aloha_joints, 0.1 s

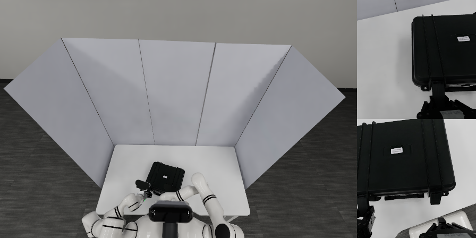R joints 88 117 -160 -88 58 75 135, 216 23 135, 22 0 -97, -28 -96 -6, 0. L joints -10 -95 136 116 -11 -71 -45, 287 183 117, 43 -10 -90, -24 -97 -1, 22. Camera -79 -13 1413, 65 -1 -76, 3 -100 3
[-0.179, -1.659, 2.381, 2.025, -0.187, -1.236, -0.791, 0.36, 1.535, 2.044, -2.798, -1.529, 1.011, 1.309, 2.356, 0.00]

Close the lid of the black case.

[-0.172, -1.664, 2.387, 2.020, -0.182, -1.223, -0.792, 0.00, 1.537, 2.044, -2.798, -1.527, 1.018, 1.308, 2.335, 0.00]
